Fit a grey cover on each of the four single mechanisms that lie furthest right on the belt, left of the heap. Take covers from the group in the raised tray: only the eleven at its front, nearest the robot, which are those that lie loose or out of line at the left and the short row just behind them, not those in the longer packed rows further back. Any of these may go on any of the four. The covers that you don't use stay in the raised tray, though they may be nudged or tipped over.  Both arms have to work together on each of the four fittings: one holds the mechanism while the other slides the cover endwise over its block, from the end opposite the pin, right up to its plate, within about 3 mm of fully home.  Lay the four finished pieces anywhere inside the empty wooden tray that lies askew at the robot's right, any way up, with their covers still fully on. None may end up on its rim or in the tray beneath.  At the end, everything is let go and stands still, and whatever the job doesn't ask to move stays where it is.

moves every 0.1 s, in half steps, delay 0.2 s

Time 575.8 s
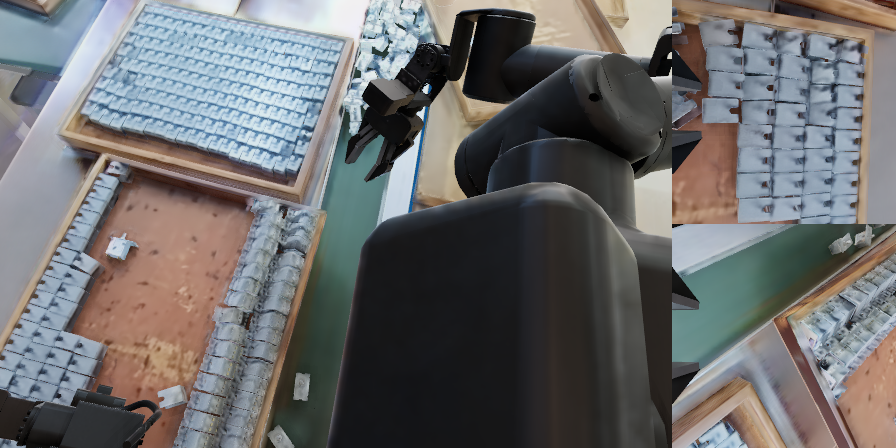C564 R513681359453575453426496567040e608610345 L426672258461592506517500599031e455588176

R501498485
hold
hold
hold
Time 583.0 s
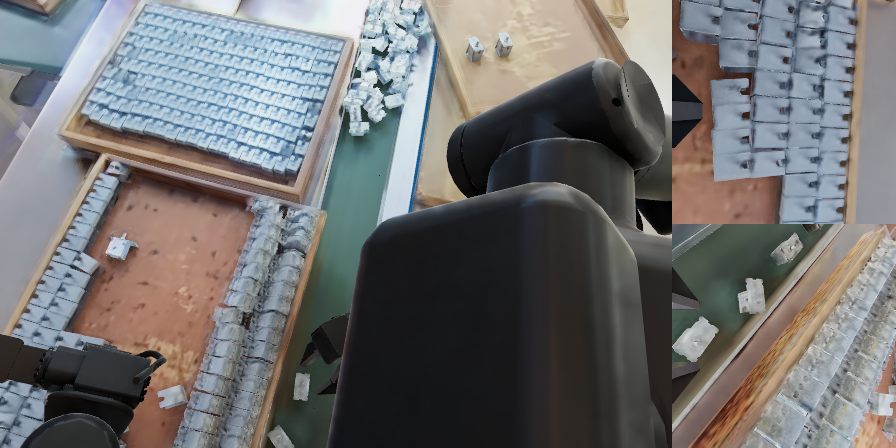C564 R497696279441571461445500584040e604628327 L424675271460591507516500599000e453594188

L518484496500500500526
L518484496502500499508
L521484495
L519484493
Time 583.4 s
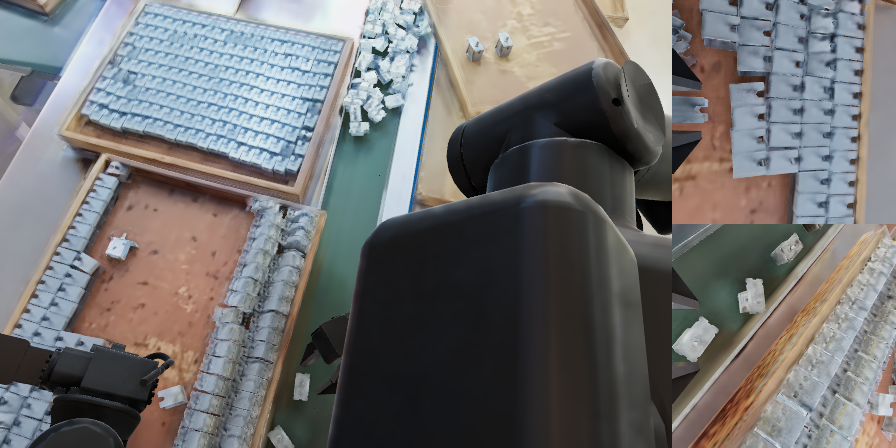C564 R497696279441571461445500584040e604628327 L427673270461592507517500599032e453593186

L510492499e498486501
Le497488503
hold
hold
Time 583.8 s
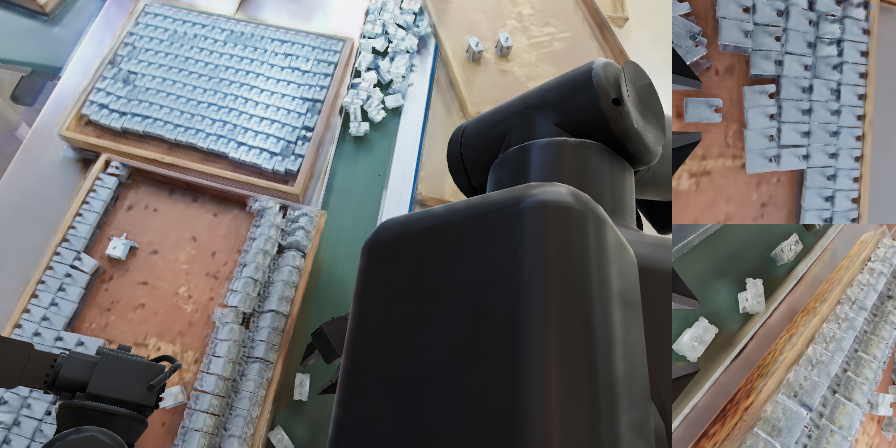C564 R497696279441571461445500584040e604628327 L430671270461592507517499599033e453592185

hold
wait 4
R489506498500502500487 L508510497
R479510495500502500487 L514520497
R474512492500500500490 L520528495500502500500
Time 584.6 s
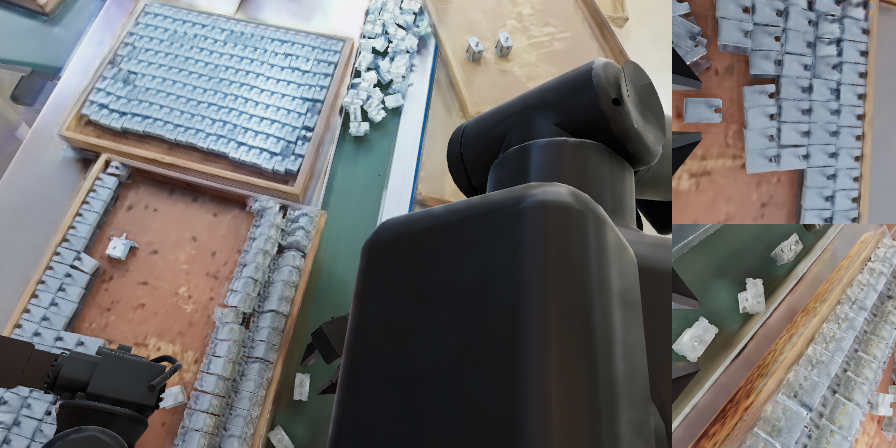C564 R497696279441571461445500584040e604628327 L430671270461592507517499599033e453591185

R483506493 L512518498
R485508494500500500491 L504518499
R487514492500500500491 L494518500
R489512493500500500494 L496518499e497496510
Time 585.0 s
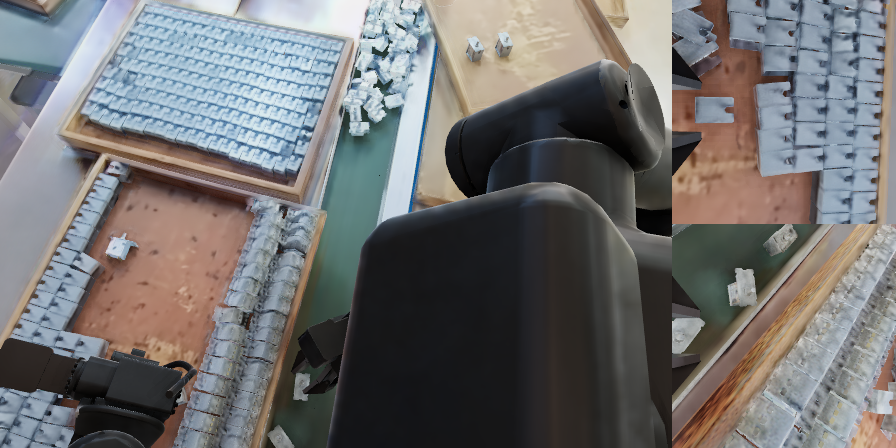C564 R492698278441571462446500584026e600632325 L433675269461592508518499598033e453594185

R492512496500500500495 L494516500e497496510
R495512498 L491516499
R497510497e491506510 L493514498
R496508495e491506511 L496514499
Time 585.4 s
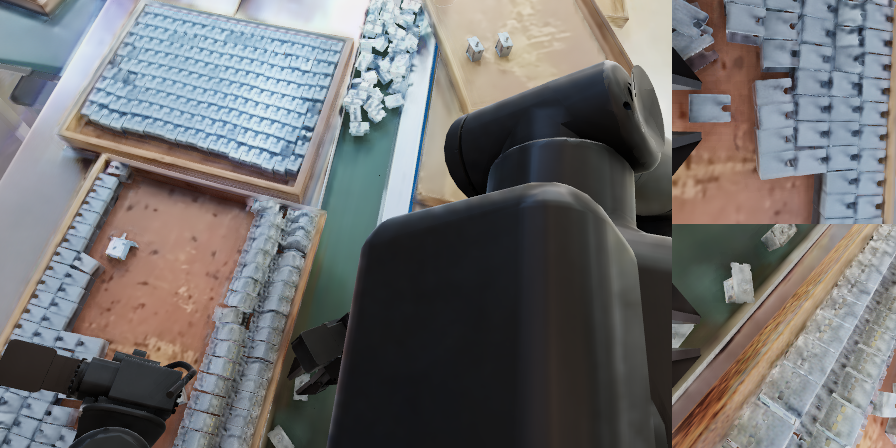C564 R490700277441571462446500584018e598635324 L432678270461592508518499598033e453594187

R497510497 L494514500
R499508498 L497510499
R502504499 L499504498
R501502497500498500484 L500502500498500501467
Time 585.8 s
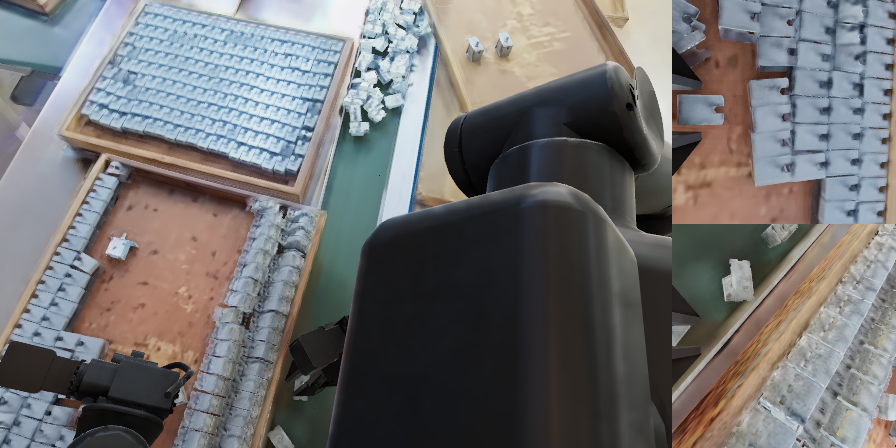C564 R489702276441571462446500584016e597636325 L431680270461592508518499598033e453595187

R502502499500498500484 L500502500498500501467
R502502499500500500492 L499502498500500500479
L499500496500500500480
L499500498499500498480
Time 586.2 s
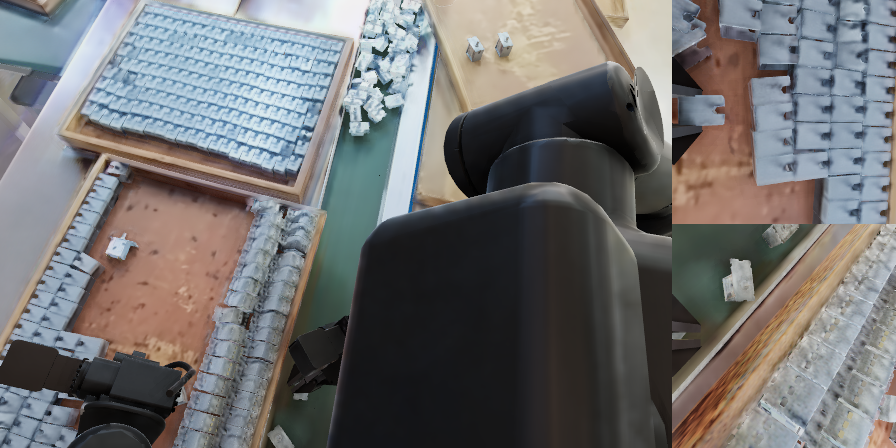C564 R489702276441571462446500584005e596636326 L431680270461592508518499598021e453595188

L502500499499500498480
R502494499 L500490500
R502488499 L500482500
R500484500 L499470503
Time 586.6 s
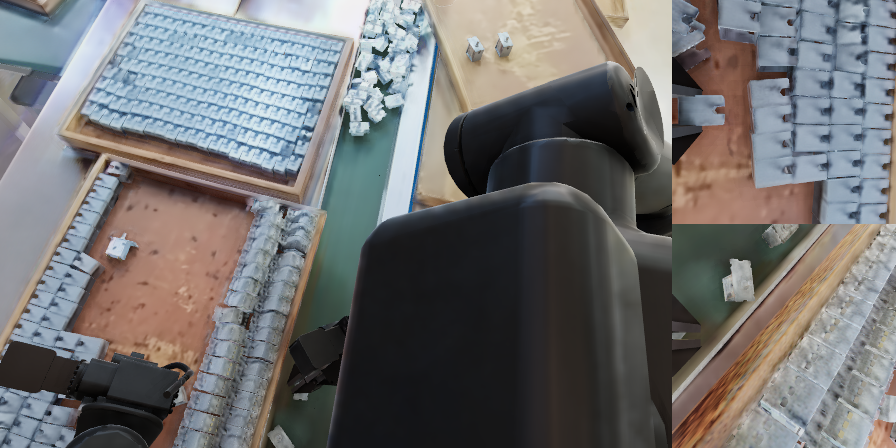C564 R489702276441571462446500584005e597636326 L431680269462592507518500598021e453594187

R499482498 L499466503
R500484500 L497466503
R500490500 L496480501
R500496500 L498490501
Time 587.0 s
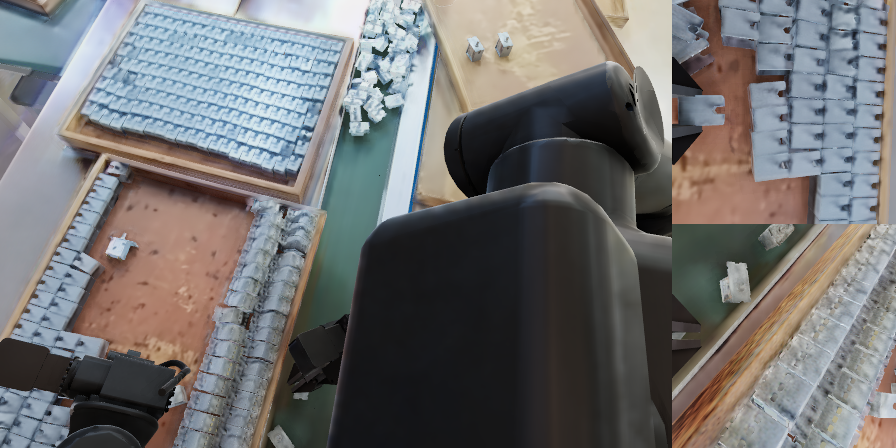C564 R489699276441571462446500584005e597635326 L431676269462592507518500598021e453592186

hold
hold
hold
hold
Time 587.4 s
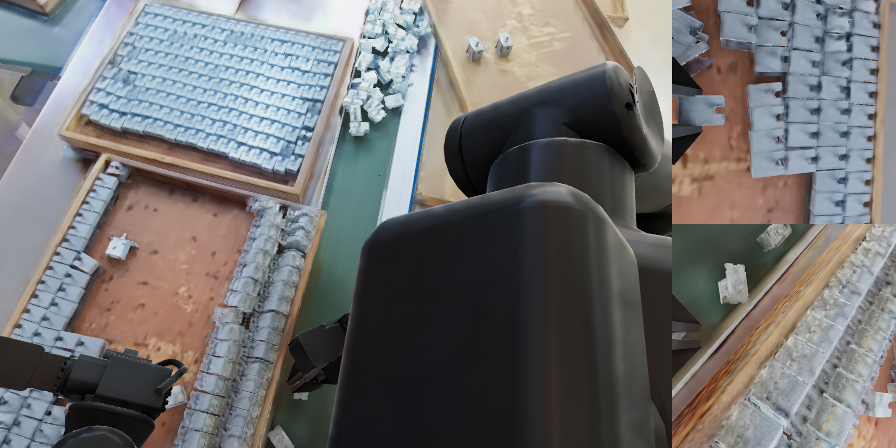C564 R489699276441571462446500584005e597635326 L431674269462592507518500598021e453591186

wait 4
R503488503492496496495 L503492501505508502490
R507478508485494494495 L507486502508514504490
R504474518485496494495 L506484500510516503490
R505480513488496496495 L506488500509514501490
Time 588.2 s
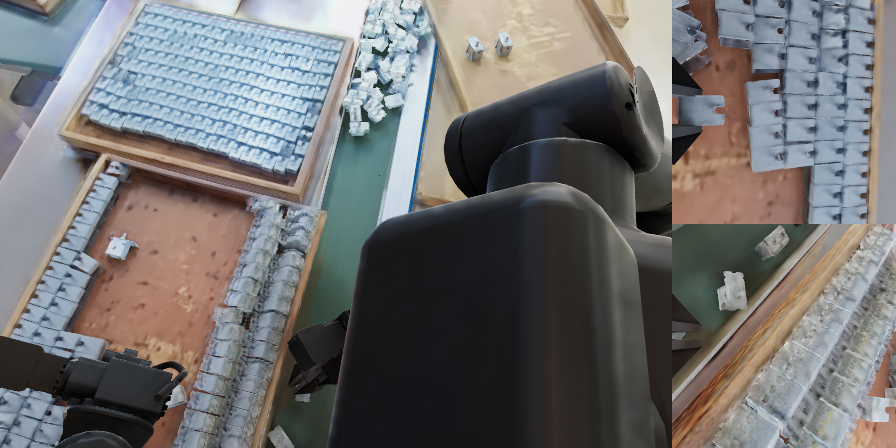C564 R490697276443570458444505583005e597635327 L431673270461591511521497598021e453591184

R505480513488496496495 L508492497510514503490
R506476513485496493495 L513496500510518503490
R505474515485496493495 L516500499510518503490
R503480514488496496495 L510498499510514503490
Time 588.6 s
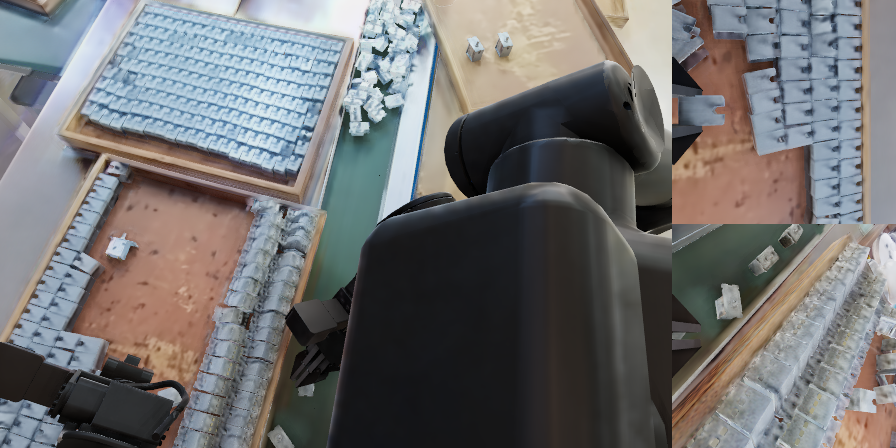C564 R491692277448568448441516579005e598634329 L433670270461589522532491594021e454589179

R505480513490496495495 L512500498509514501490
R506476511487496494495 L513498500510516503490
R503472514485496494495 L513500500510516503490
R503474516487496494495 L514500497509516501490
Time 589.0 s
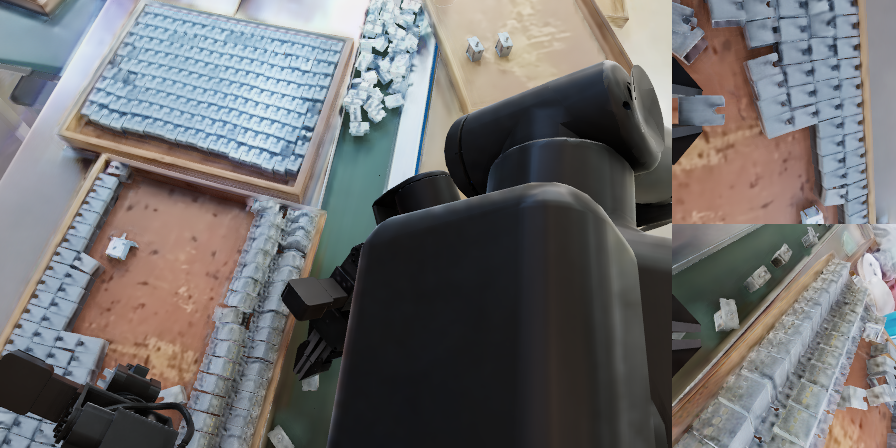C564 R493687279453564439439526575005e598633331 L435669270462587533543485589021e456588174

R501474515490498495495 L512500498509516501490
R498472513488498496495 L510500499508514504490e512510475
R498470511488498496495 L512500498508514504490e513512476
R496470514490498497495 L515500501511514501490
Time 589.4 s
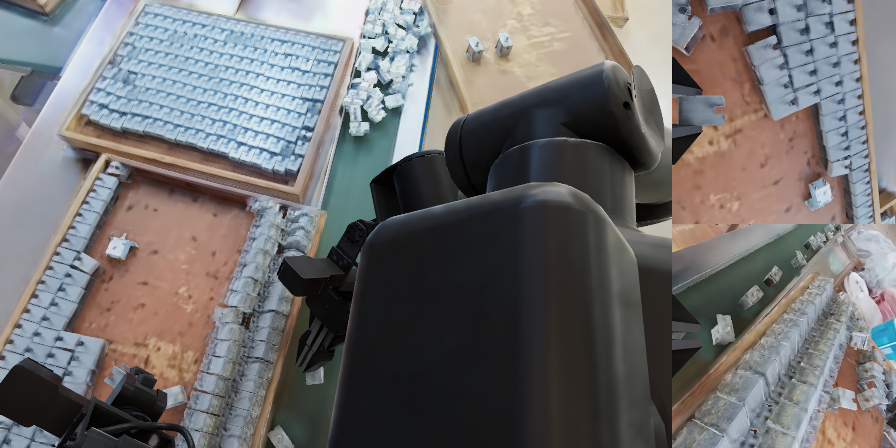C564 R494682281458560432438536570005e597633332 L437669270465583543554481582021e458588169

R497474510491498499495 L511498501509512501490
R495476510492498496495 L510502499507512502490
R497474510490498495495 L513502500507512502490
R493468511491498499495 L512500498507514502490
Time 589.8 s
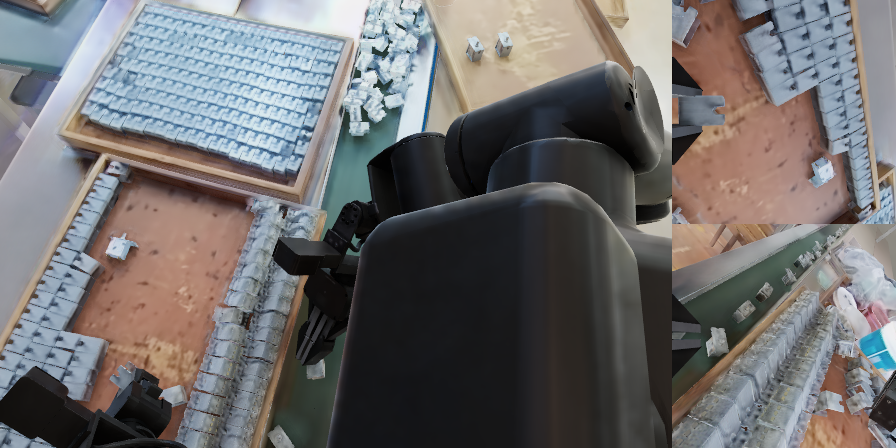C564 R494677283462556427438543565005e596634333 L439668271468579551562477575021e460589164

R496470512490498497495 L515500499509514501490
R495474510493498498495 L510500499507512502490
R493476511493498498495 L512502498506512500490
R496474508490498497495 L513500500507512502490
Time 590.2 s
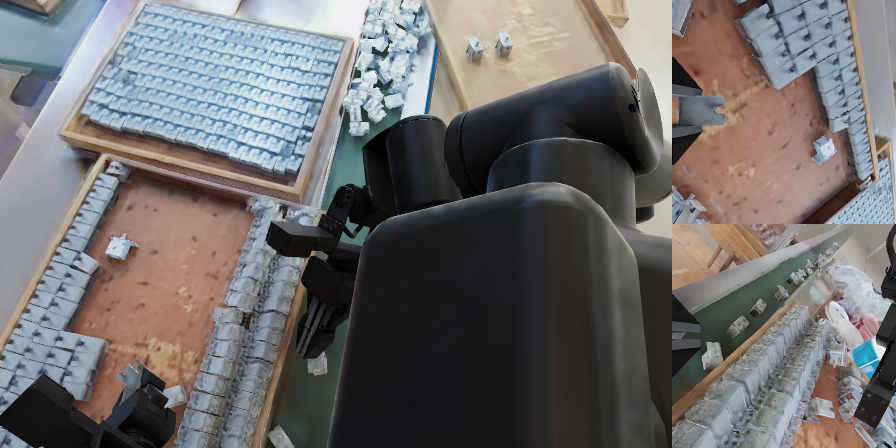C564 R494671284466552422438550561005e594636334 L441667271472576559569473567021e462589161

R495476510493500498495 L510498499507510502490
R494478508493500498495 L511500501506510500490
R496478506493498498495 L510502499504510501490
R496480508494498500495e489504512 L508502497504508501490
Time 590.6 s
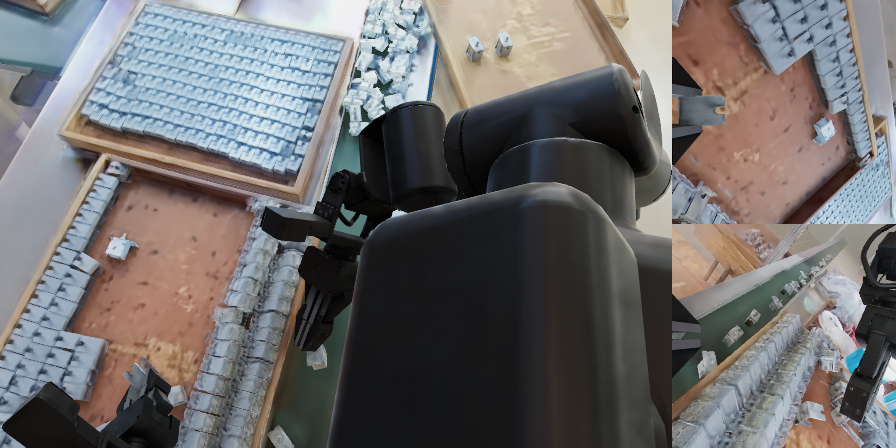C564 R494667285468549419438554557005e591637335 L443667271476572565575471560021e464589159

R496484506 L506500498503506501490
R497484510495500498495 L511494502505508502490
R499474509492498496495 L519488506509514501490e511508488
R495470510490498497495 L522486507509514501490
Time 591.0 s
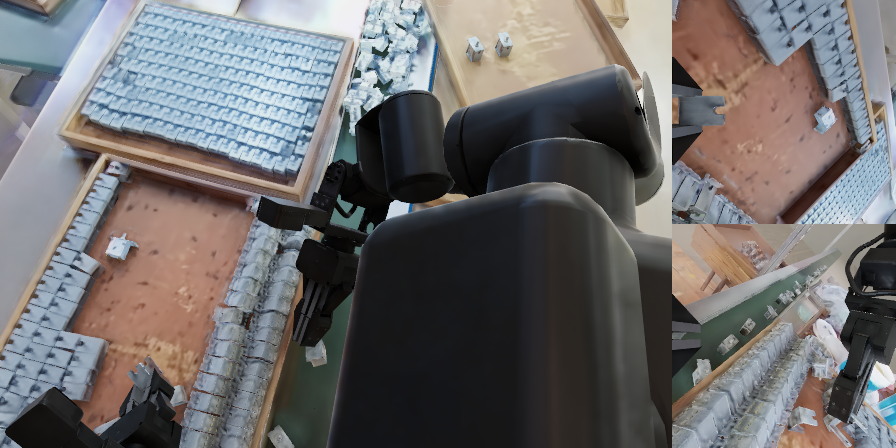C564 R494663286470545416438558553005e589638336 L445666271479570568578470555021e465589158

R495470510490498497495 L522484507510514503490
R495476510493498498495e482504517 L522486507507512502490
R494486506e491500516 L510494503504506501490
R496498508
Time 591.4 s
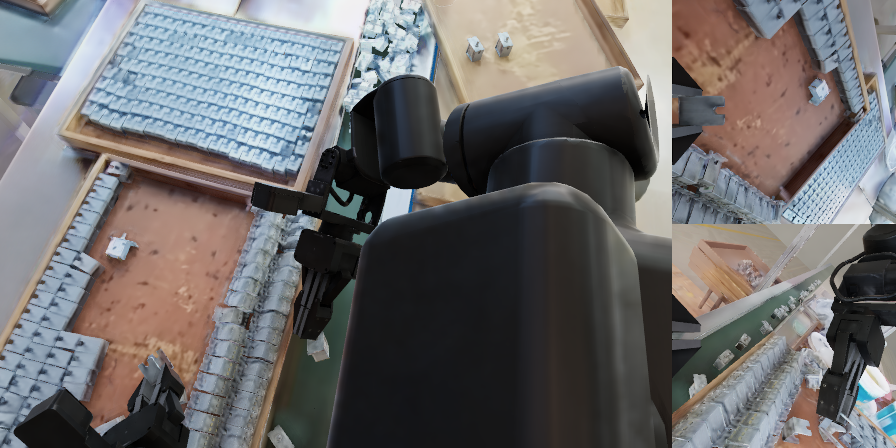C564 R494657287474540412439563548005e586640337 L449663272485565574584469545021e466590155

hold
hold
hold
R494502500e494502502
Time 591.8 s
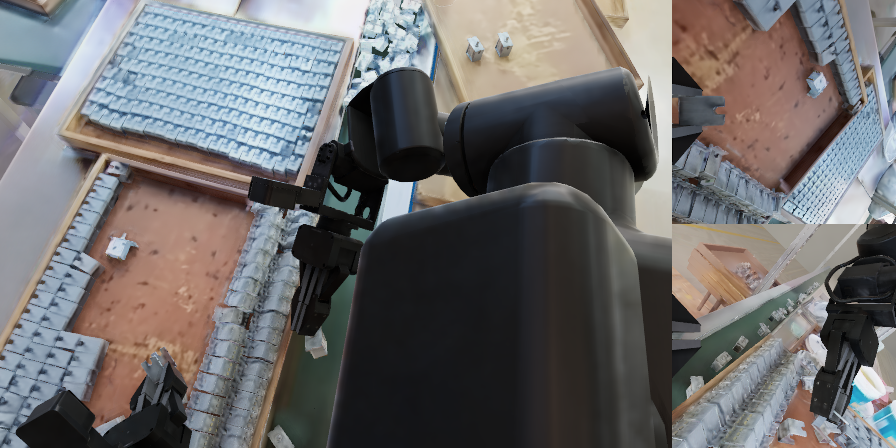C564 R494656288474540412438563547005e585640339 L450662273486564576585468542021e467590155

R479502501496500501495e477510508
R460500499e455518518
R438500498494498502495e431522528
R422496500494496502495e412522534
R410494503497496503495e399518539
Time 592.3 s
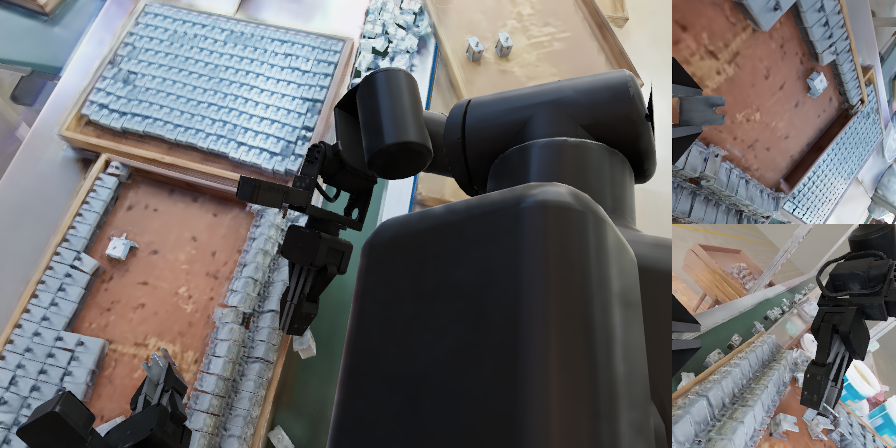C564 R490657288473538412438564546005e581641340 L450663273486564576585468542021e467590155

R403488506e390508542
R398482510e386498544
R398476516e383486542
R400470522504500499495e389476540
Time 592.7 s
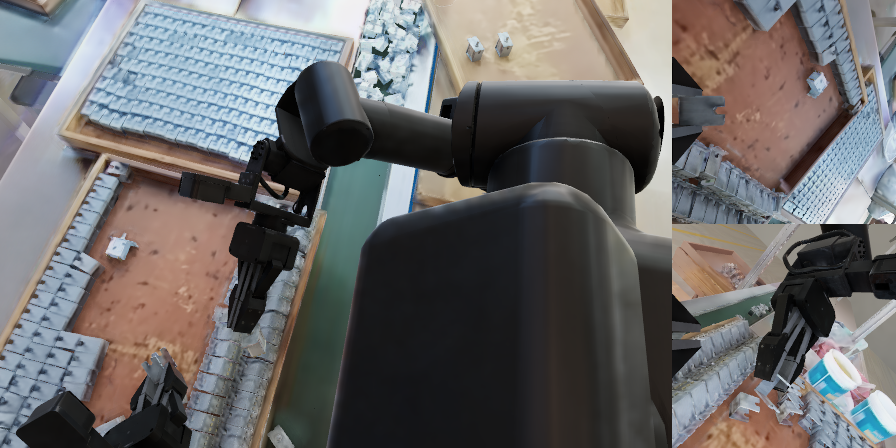C564 R471655289475535410437565543005e560644349 L450663273486564576585468542021e467590155

R407468524e397468538
R415464525506502500495e412464534
R430468524506504500495e431466528
R448472520e450472519
